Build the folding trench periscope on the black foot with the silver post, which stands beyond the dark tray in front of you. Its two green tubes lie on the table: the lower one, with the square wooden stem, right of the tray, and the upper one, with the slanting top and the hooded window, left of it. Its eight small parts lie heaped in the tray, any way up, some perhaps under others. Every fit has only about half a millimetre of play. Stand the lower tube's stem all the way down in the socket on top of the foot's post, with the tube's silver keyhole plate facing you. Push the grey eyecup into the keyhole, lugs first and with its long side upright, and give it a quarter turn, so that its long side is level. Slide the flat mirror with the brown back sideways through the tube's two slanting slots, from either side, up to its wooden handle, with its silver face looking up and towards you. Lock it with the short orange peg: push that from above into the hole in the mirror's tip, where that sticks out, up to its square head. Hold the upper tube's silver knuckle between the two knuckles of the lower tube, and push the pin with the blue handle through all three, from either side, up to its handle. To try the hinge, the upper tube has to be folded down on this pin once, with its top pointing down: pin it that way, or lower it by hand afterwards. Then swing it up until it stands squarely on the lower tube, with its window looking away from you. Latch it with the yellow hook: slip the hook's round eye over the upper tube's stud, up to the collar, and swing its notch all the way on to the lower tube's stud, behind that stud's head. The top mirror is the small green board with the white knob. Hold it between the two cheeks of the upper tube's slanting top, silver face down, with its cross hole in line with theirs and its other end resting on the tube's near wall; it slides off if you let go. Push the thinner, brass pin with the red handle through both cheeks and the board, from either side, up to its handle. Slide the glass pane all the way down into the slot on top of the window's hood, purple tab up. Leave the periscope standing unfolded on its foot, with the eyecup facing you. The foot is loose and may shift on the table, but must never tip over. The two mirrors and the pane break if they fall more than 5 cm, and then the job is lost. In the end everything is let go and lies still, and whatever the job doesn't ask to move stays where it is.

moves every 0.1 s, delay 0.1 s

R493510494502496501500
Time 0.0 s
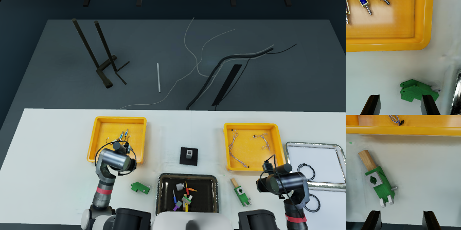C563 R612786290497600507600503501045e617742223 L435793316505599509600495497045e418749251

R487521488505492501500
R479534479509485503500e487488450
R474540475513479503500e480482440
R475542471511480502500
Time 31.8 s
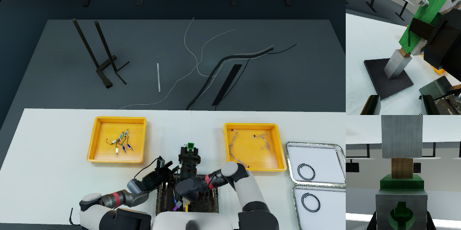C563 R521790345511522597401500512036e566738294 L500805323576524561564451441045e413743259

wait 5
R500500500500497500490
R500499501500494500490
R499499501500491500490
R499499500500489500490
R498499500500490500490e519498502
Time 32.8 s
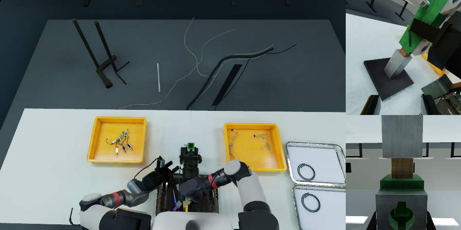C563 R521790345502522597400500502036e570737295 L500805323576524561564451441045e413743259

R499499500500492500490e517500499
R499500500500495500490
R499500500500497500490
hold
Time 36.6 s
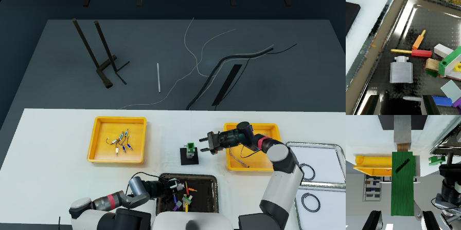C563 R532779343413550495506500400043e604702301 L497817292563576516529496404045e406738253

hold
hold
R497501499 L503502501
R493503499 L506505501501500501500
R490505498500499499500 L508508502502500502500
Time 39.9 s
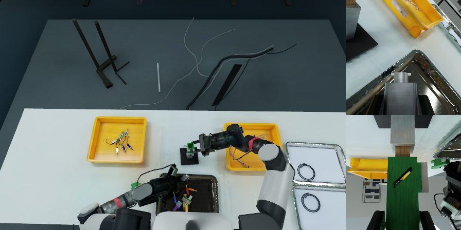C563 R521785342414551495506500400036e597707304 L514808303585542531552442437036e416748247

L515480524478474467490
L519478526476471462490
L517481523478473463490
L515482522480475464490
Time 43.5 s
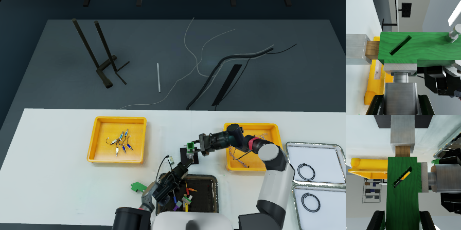C563 R521785342414551495506500400036e597707304 L524796327572499569498400500036e447763236

L498501503
L498501503
L498501503
L498501502
L498501503
L498501504
L498501505
L498501505
R500500498 L500500505
R500500497 L499500504
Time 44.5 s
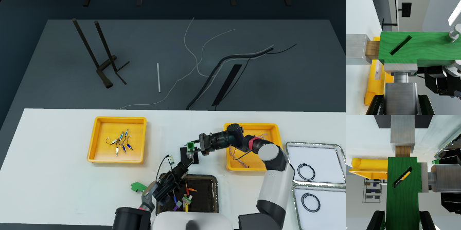C563 R521785343414551496506501400036e597707304 L524796328572499569498400500036e447763236

R500500497 L499500504
R500500497 L499500504
R500500497 L499500504
R500500497 L499500504
R500500497 L498500504
R500500497 L498500504
R500500497 L498500504
R500500497 L498500504
R500500497 L498500504
R500500496 L498500504
R500500496 L498500504
R500500496 L497500504
R499500497 L497500504
R499500496 L497500504
R500500496 L498499504
R500500496 L498499505
R500500496 L498500505
R499500496 L498500505
R499500496 L498500505
R499500496 L498500504
R499500496 L498501504
R499500496 L497501504
R499500496 L497501505
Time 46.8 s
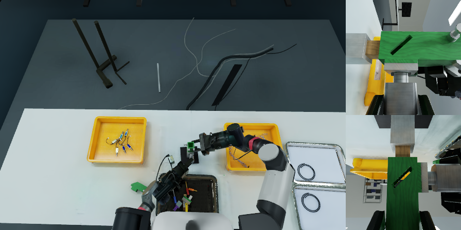C563 R521785343414551496505501400036e597707304 L524796328572499569498400500036e447763237

R499500496 L496501506
R499500495 L495501507
R499500495 L495500506
R499500495 L495500506
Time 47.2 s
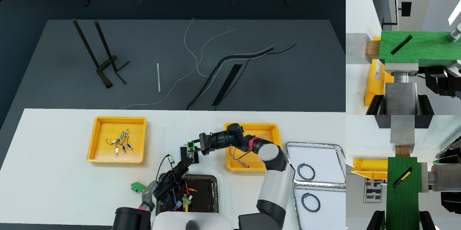C563 R521785343414551496505501400036e597707304 L524796328573499569498400500036e447763237

R499500495 L500500506
R499500495 L500500506
R499500495 L500500506
R499500494 L498500505
R499500494 L498500505
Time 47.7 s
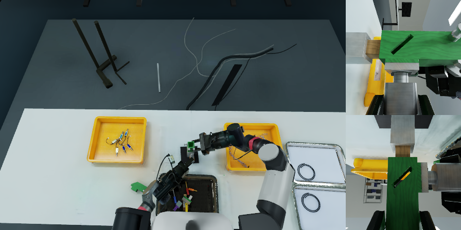C563 R522784344414551496505501400036e597707304 L525796329573499569498400500036e448763237

R498500494 L498500505
R498500494 L498500505
R498500494 L498500505
R498500494 L498500505
R498500494 L498500505
R498500494 L498500505
R498500493 L498500505
R498500493 L498500505
R498500493 L498500505
R498500493 L497499505
R498500493 L497499505
R498500493 L497500505
R498500493 L497500505
R498500493 L497500505
R498500493 L497499505
R498500493 L497499505
R498500493 L497500505
R498500493 L498500505
R498500493 L497500505
R498500493 L497499505
R498500493 L500500500500500500490
R498500493
R498500493 L500500500
R499500494
R499500494
R499500494
R499500494
R499500494
R499500494
R499500494
R499500495
R499500495
R499500494 L498499500
R499500495 L497499499
R499500495 L497499499
R500501496 L497499500
R500501497 L497500500500501500490
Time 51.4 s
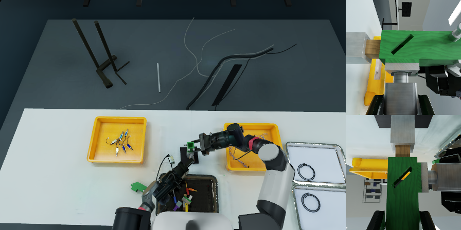C563 R521784343414551496506501400036e597707304 L524796328573499569498400500036e447763237

R500501497 L497500499
R500501497 L497500499
R500501497 L498500499
R500501498 L499500498
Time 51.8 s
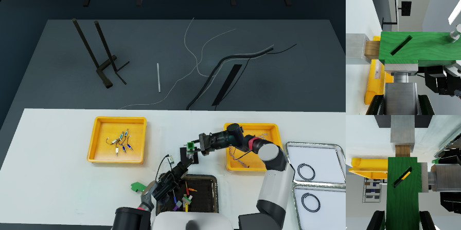C563 R521784343414551495506501400036e597707304 L523796328573499568498400500036e446763237

R501501498 L499500498e494499503
L499500498e494499503
L500501497
L501500497
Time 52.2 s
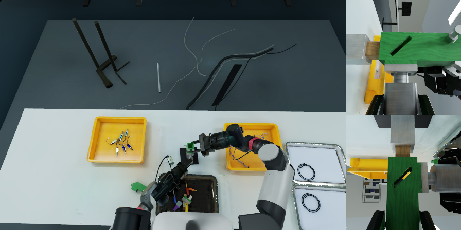C563 R521785342414551495506500400036e597707304 L523796327573499568498400500036e445762237

L501500498
hold
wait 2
L501501495
L500501490500499501490
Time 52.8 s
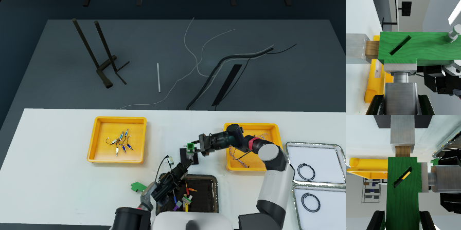C563 R521785342414551494507500400036e597707304 L523796326573499568498400500036e445762236

L500501492
L501501497
hold
hold
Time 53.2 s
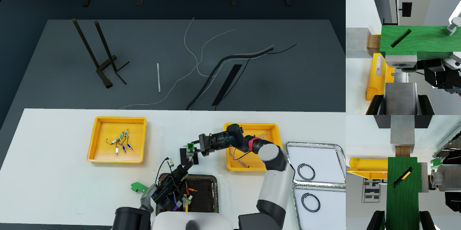C563 R521785342414551494506500400036e597707304 L523796324572499569499400500036e445762234

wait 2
L500500503
L499500505
L499500506
L498501505
L498501505
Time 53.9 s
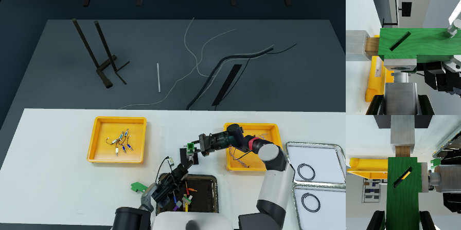C563 R521785342414551494506500400036e597707304 L524796325572499569499400500036e445762235

L498501505
L498501505
L498501504
L498501503
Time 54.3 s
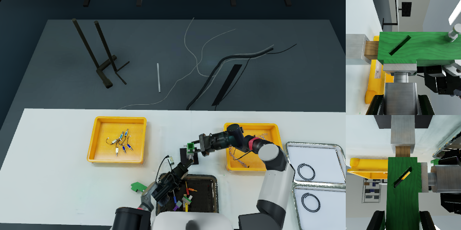C563 R521785342414551495506500400036e597707304 L524796327573499569499400500036e445762236

L498501503
L498501503
L498501502
L497501502
L497501502
L497501502
L497501502
L497501503
L497501504
L497501505
L500500505
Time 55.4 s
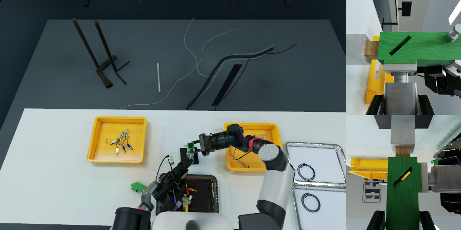C563 R521785342414551495506500400036e598707304 L524796327573499568499400500036e445762237

L499500504
R498500498 L499500503
R498500498 L498500503
R498500498 L498500503
R498500498 L498500503
R498500498 L498500503
R498500498 L498500503
R498500498 L498500503
R498500498 L498500503
R498500498 L498500503
R498500498 L497500503
R498500498 L497500503
R498500498 L497500504
R498500498 L497499504
R498500498 L497499503
R498500498 L497499503
R498500498 L497499503
R498500498 L498499504
R498500498 L498499504
R498500498 L498500504
R498500498 L498500503
R498500498 L497500503
R498500498 L497501503
R498500498 L497501503
R498500498 L496501504
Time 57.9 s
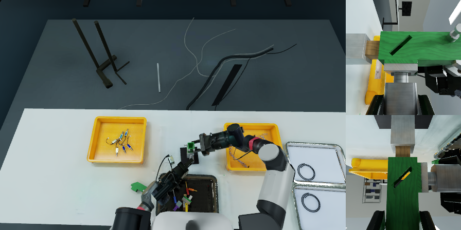C563 R522785343414551495506501400036e598707304 L524796328573499568499400500036e445763238

R498500498 L496500505
R498500498 L496500505
R498500498 L495499505
R498500498 L495499505
R498500498 L495499505
R499500497 L496498504
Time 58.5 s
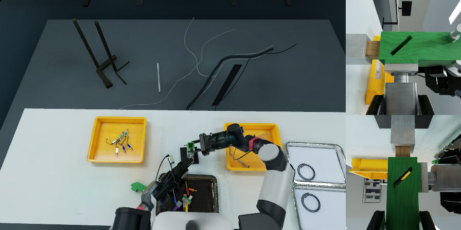C563 R522785343414551495506501400036e598707304 L524796328573499568499400500036e445762238

R499500497 L496498504
R499500497 L496498504
R499501497 L497498504
R499501497 L497498504
